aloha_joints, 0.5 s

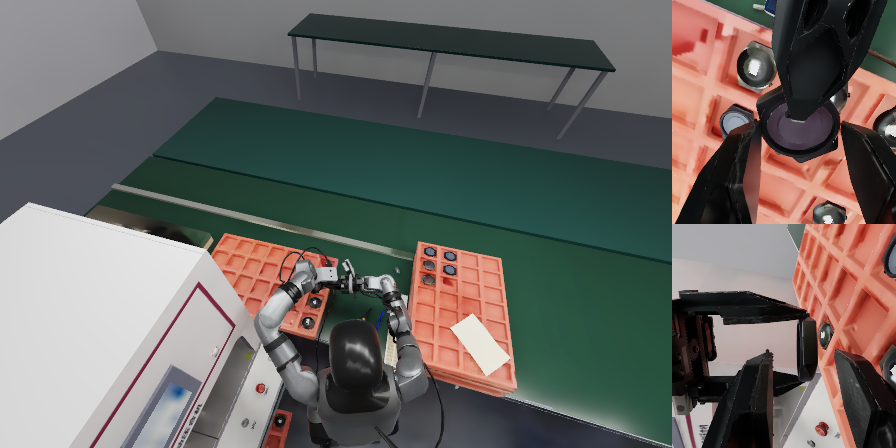R joints -68 -15 8 48 93 71 10, 349 75 167, 15 98 -14, 19 -16 -97, 34. L joints -125 54 -107 9 -47 43 -60, 344 107 168, 17 -15 -97, -98 -6 -16, 44. Camera -128 67 1104, 63 -4 -78, -6 -100 0
[-2.178, 0.938, -1.870, 0.152, -0.816, 0.744, -1.039, 0.55, -1.186, -0.268, 0.134, 0.844, 1.628, 1.238, 0.172, 0.43]

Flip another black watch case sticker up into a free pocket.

[-2.196, 0.915, -1.852, 0.153, -0.830, 0.775, -1.028, 0.42, -1.211, -0.236, 0.157, 0.871, 1.596, 1.208, 0.200, 0.43]
